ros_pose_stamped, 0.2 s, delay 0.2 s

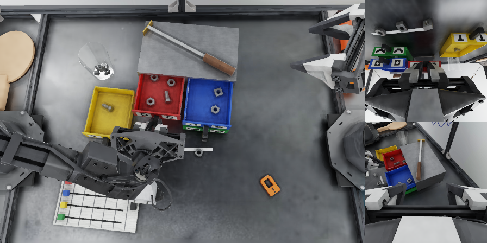R 141 -220 265, 40 68 -62, 87 -50 1, 76. L 51 68 83, 70 -8 -70, 11 99 0, 12. Camera -127 -1 688, 29 1 -96, 0 -100 -1
right_pose: {position: {x: 0.1406, y: -0.2204, z: 0.2649}, orientation: {x: -0.777, y: -0.452, z: -0.381, w: 0.216}}
right_gripper: {position: 0.0757}
left_pose: {position: {x: 0.0506, y: 0.0683, z: 0.0825}, orientation: {x: 0.051, y: 0.922, z: -0.022, w: 0.384}}
left_gripper: {position: 0.0118}

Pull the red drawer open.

right_pose: {position: {x: 0.1406, y: -0.2205, z: 0.2646}, orientation: {x: -0.777, y: -0.452, z: -0.381, w: 0.216}}
left_pose: {position: {x: 0.0430, y: 0.0677, z: 0.0824}, orientation: {x: 0.047, y: 0.922, z: -0.023, w: 0.384}}
left_gripper: {position: 0.0078}
